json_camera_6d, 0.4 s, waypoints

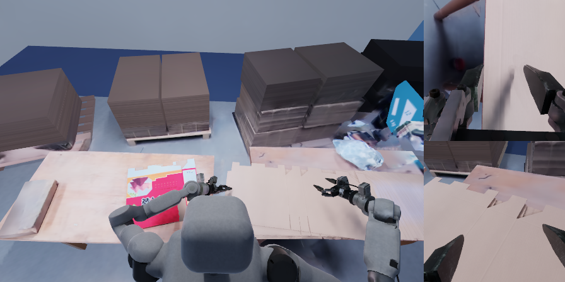R 591 225 1057, -38 -20 91, 89 -35 29, 88. L 104 307 1223, 72 16 68, 68 -38 -63, 44. Camera 1165, 2 -63 -78
{"right": {"position": [0.591, 0.225, 1.057], "rotation": [-0.264, -0.914, -0.308, 0.888, -0.355, 0.293], "gripper": 0.088}, "left": {"position": [0.104, 0.307, 1.223], "rotation": [-0.154, -0.913, 0.379, 0.682, -0.376, -0.628], "gripper": 0.044}}

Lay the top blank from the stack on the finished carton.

{"right": {"position": [0.591, 0.225, 1.057], "rotation": [-0.264, -0.914, -0.308, 0.888, -0.355, 0.293], "gripper": 0.088}, "left": {"position": [0.101, 0.277, 1.190], "rotation": [-0.263, -0.875, 0.406, 0.515, -0.483, -0.708], "gripper": 0.034}}
